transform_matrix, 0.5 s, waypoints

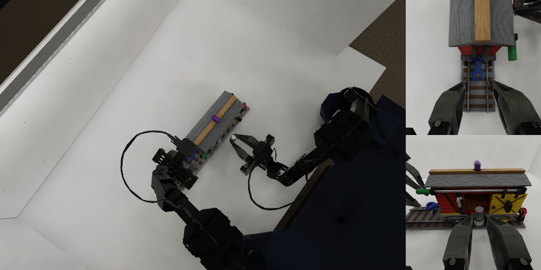R 237 -3 93, 96 -6 -26, -6 -100 1, 18. L 329 149 87, -2 -50 -87, -100 4 -1, 42. Camera 177 251 1280, 13 -17 -98, -80 -60 0
right matrix: 0.257 -0.064 0.964 0.237 -0.012 -0.998 -0.063 -0.003 0.966 0.005 -0.257 0.093; gripper: 0.018
left matrix: -0.039 -0.999 -0.015 0.329 -0.867 0.042 -0.496 0.149 0.497 -0.006 -0.868 0.087; gripper: 0.042

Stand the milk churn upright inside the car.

right matrix: 0.257 -0.004 0.966 0.253 0.000 -1.000 -0.004 -0.001 0.966 0.001 -0.257 0.085; gripper: 0.000
left matrix: -0.038 -0.999 -0.014 0.329 -0.868 0.040 -0.496 0.149 0.496 -0.007 -0.868 0.087
